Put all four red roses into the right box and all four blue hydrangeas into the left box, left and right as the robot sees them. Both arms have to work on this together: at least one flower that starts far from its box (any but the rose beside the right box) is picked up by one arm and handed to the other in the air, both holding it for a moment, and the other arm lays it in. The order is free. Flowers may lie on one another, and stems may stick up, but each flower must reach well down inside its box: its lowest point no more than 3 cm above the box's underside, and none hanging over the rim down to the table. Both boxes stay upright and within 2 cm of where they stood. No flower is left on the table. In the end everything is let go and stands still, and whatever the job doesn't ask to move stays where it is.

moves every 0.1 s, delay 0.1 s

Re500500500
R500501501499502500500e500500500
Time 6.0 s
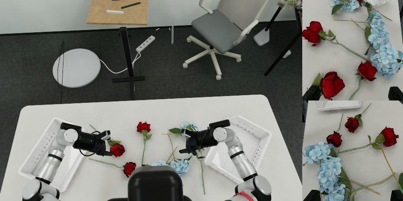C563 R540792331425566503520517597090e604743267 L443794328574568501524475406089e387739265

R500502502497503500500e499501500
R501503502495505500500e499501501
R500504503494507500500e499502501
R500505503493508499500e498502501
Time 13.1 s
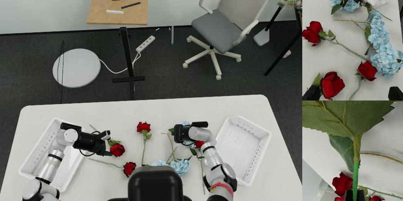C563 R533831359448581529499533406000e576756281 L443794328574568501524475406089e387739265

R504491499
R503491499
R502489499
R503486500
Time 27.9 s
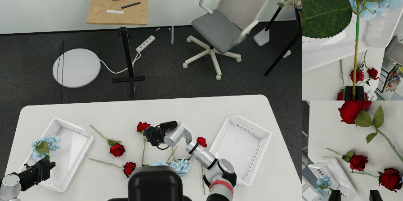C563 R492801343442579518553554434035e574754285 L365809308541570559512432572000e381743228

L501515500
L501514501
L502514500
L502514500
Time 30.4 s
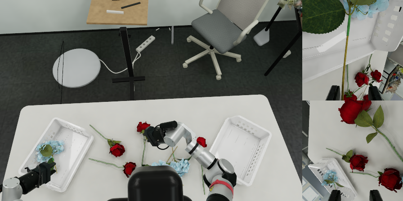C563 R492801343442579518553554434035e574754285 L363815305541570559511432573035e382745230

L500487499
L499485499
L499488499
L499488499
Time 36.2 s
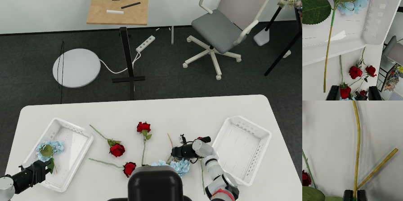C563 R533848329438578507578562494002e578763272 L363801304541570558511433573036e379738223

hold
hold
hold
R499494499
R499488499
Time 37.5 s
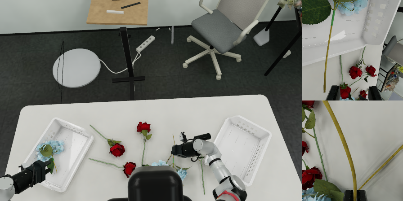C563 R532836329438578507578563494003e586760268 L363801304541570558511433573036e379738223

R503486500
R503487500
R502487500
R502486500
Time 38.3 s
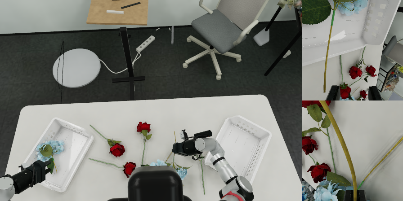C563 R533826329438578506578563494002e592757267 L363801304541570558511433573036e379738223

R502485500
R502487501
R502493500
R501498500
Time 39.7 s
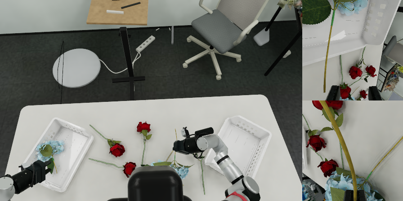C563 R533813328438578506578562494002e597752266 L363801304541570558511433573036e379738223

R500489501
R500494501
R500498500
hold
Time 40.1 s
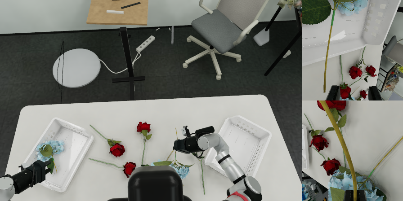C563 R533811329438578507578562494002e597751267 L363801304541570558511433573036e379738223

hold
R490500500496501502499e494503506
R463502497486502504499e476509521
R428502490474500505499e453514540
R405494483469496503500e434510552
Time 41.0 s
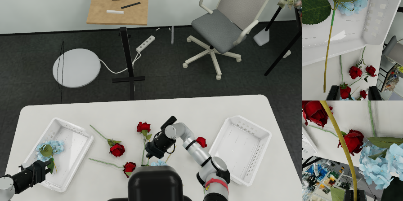C563 R492808316443572461582546465002e566754288 L363801304541570558511433573036e379738223

R495498499
hold
hold
hold
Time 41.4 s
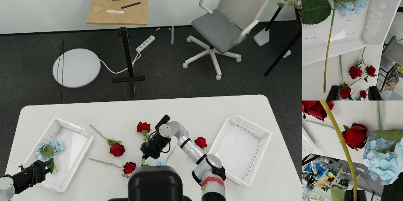C563 R489807314445572458583544466002e562753290 L363801304541570558511433573036e379738223

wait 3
L506502501499502500500e500501501
L523507505498506499500e502505504
L547512509496511497500e505511508
L571516512494516496500e507516512
L588516513494521497500e510519516
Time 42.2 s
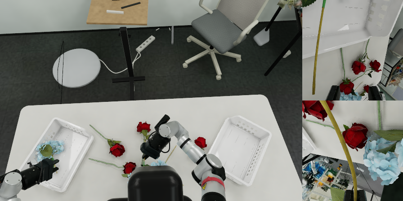C563 R489807314445572458583544466002e561753290 L379805308550572548520437575036e381742227

L601511512495524498500e512522520
L609505509497526500500e515523523
L613497505501527501500e517522526
L612488500504527502500e518521528
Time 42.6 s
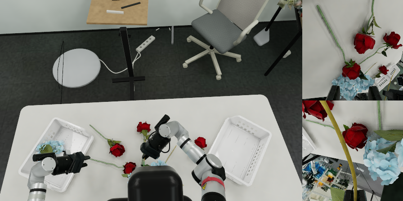C563 R489807314445572458583544466002e561753290 L416809312562574526542441569036e385749234

L606481494507526503500e520519529
L598475490510523503500e520516529
L587471487511520503500e520513528
L574470485512518502500e519510526
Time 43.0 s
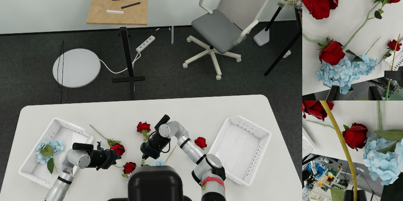C563 R489807314445572458583544466002e561753290 L457801311563577512565439546036e392756245

L559472485511514500500e516507522
L542477487508510499500e512505516
L525486492505506500500e508503510
L510494497503502500500e503501504
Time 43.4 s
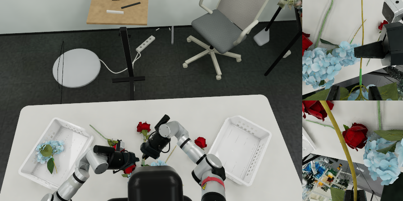C563 R489807314445572458583544466002e561753290 L479792306564576511572435525036e397759252

L503498499
hold
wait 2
L504505500
L508509501
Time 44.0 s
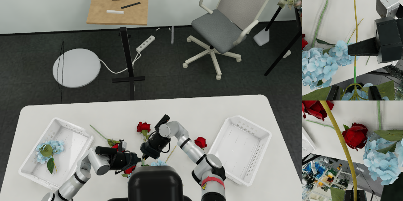C563 R489807314445572458583544466002e561753290 L481791306564576512572435523036e398760253

L510511501
L510509501
L509508501
L509507501
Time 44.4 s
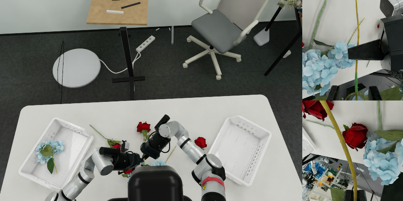C563 R489807314445572458583544466002e561753290 L484795306564576512572435524036e401761254

L508506501
L507506501
L506505502
L506505501
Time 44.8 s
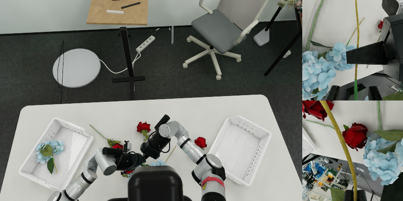C563 R489807314445572458583544466002e561753290 L487798307564576512572435524036e403763254

L505503501
L505503501
L504503502
L504503501
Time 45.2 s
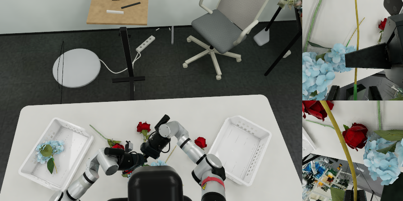C563 R489807314445572458583544466002e561753290 L488800307564576512572435524036e404764254

L504503501
L504502501
L504502501
L504502501
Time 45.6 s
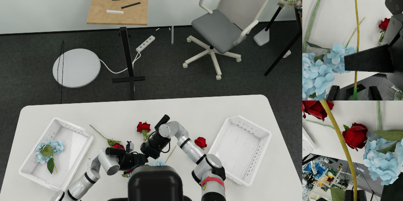C563 R489807314445572458583544466002e561753290 L490801307564576512572435524036e405764254

L503503501
L503503501
L504502501
L504502501
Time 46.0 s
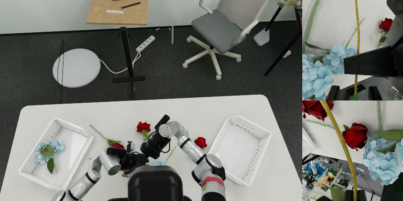C563 R489807314445572458583544466002e561753290 L491802307564576512572435524036e406765255

L504502501
L503503501
L503502501
L502500501501501500464
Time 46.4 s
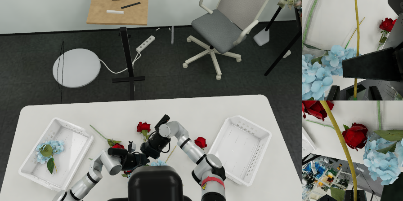C563 R489807314445572458583544466002e561753290 L492803308564576512572435524036e407765255

L501499500501501500464
L501499500500500500479
L500500500
hold
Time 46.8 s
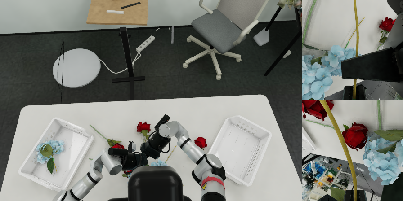C563 R489807314445572458583544466002e561753290 L492803308564576512572435523001e407765255

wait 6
R500500500500500500536
R500500500500500500536
R500500500500500500525
R500500500500500500505
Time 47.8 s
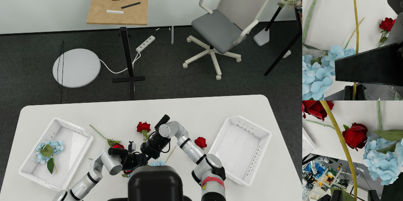C563 R489807314445572458583544466033e561753290 L492803308564576512572435523000e407765255

hold
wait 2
R503496502
R507491504
R509488507
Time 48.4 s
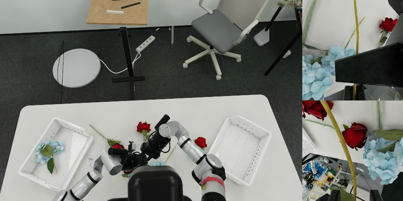C563 R490806315445572457583543466036e562752290 L492803307564576512572435523000e407765255

R508489507
R508490507
R509489507
R509488507
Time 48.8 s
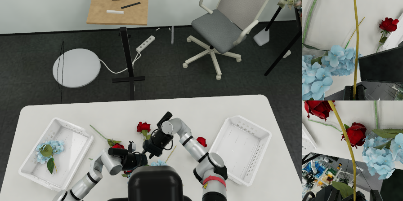C563 R493801317445572457583543466036e564750292 L492803308564576512572435523000e407765255

R508489507
R505493504
R502497502
hold
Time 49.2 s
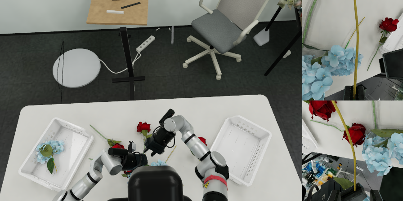C563 R495799319445572458583544466036e565749292 L492803308564576512572435523000e407765255

hold
L496503504500498501500e499499500
L481511514498490504500e495498498
L461522526496480508500e490495496
L440532534494473511500e485493493
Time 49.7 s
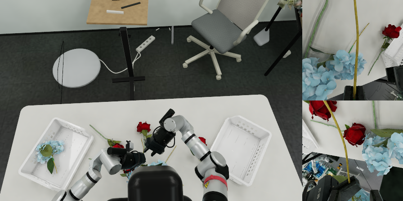C563 R495799319445572458583544466036e565749292 L487806311560578516572438532000e406765254

L422536537494467513500e482491491
L406535537495462515500e480489490
L395531532497461515500e479487489
L390524527499461515500e479486489
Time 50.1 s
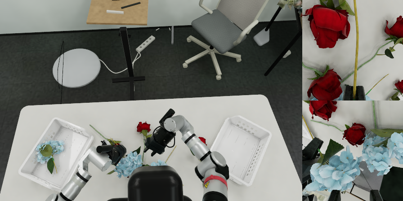C563 R495799319445572458583544466036e565749292 L453820325531589532555455570000e399761251

L390517520501463514500e481486490
L399508513503468513500e483487491
L413503506503473511500e485488492
L434499503503480508500e489490494
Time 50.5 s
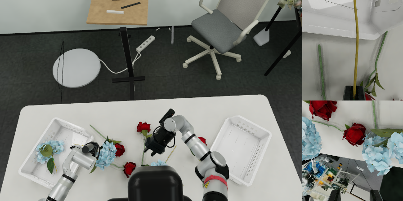C563 R495799319445572458583544466036e565749292 L410826332495591540520461590000e392756247

L460498501503489505500e493494496
L484499500501496502500e497498497
L496501499
hold
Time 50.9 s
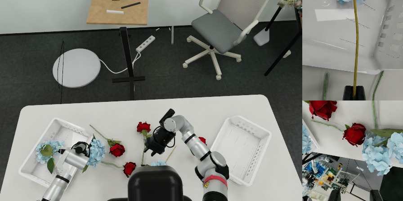C563 R495799319445572458583544466036e565749292 L395825332483590541510460591000e389753245

hold
hold
L495501502501498501500e501501500
L479505506503491504500e504503503
L459508511505482507500e507505507
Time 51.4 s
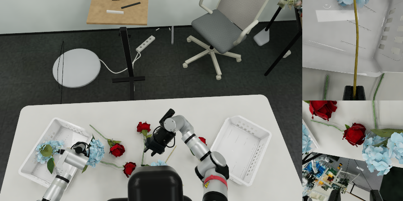C563 R495799319445572458583544466036e565749292 L393826332480589541507460591000e390754246

L446511511507476509500e510507511
L440510509508474511500e513508513
L440510503508475512500e514508515
L446507500509477511500e514507514
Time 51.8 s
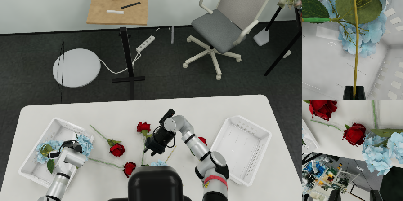C563 R495799319445572458583544466036e565749292 L369829335453580538482450585000e394757250

L456505496507482510500e513506513
L468503495505487509500e510504511
L482501497504492505500e507502507
L494501500502498502500e503501503
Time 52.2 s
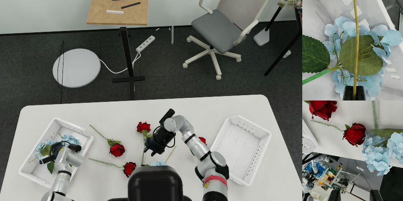C563 R495799319445572458583544466036e565749292 L352831332434569530470439573000e398759255

hold
hold
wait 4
L500506500
L500512500
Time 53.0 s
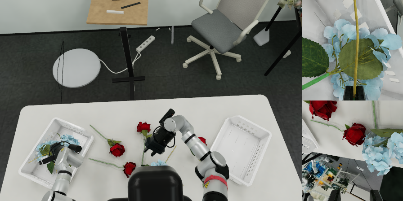C563 R495799319445572458583544466036e565749292 L351832333433567531470437572000e399759256

L502513500
L502513500
L501514500
L501513500
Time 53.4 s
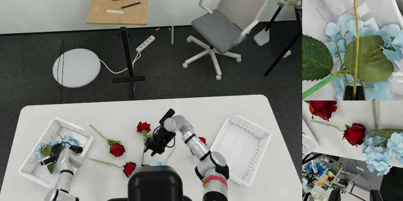C563 R495799319445572458583544466036e565749292 L351838332433567531470438572000e402760259

L501509500
L501507500
L501505500
L501503501
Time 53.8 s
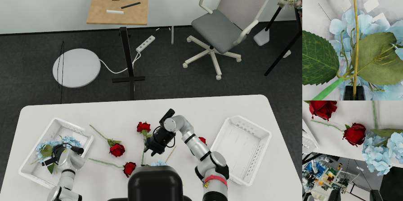C563 R495799319445572458583544466036e565749292 L351840332433567530470438572000e404761261

L501502500500500500536
L501501500499500500536
L501501499499500500525
L501500500500500500506
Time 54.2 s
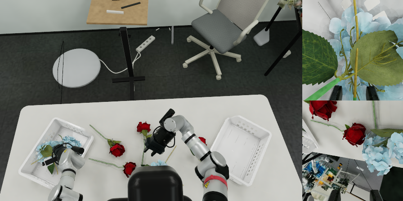C563 R495799319445572458583544466036e565749292 L351841333433567530471438573032e405761262

hold
hold
L500501498
L504497496
L507493494
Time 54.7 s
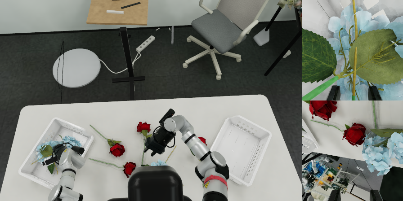C563 R495799319445572458583544466036e565749292 L352840333433567531471438572035e405761261

L504494495
L502493495
L504489496
L504487496
